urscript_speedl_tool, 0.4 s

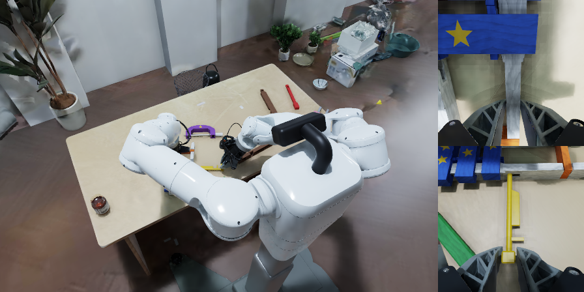R 20 1054 736, -51 86 0, 2 1 100, 14. L -193 1079 782, -1 99 16, -100 -1 0, 14. Camera 1099, 0 78 62, 100 0 0

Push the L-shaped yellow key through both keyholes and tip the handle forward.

speedl(in_tool([0.021, 0.002, 0.013, 0.00, 0.00, -0.01]), a=5) # right
rq_move(255) # right
speedl(in_tool([0.000, 0.000, 0.000, 0.00, 0.00, 0.00]), a=5) # left
rq_move(255) # left
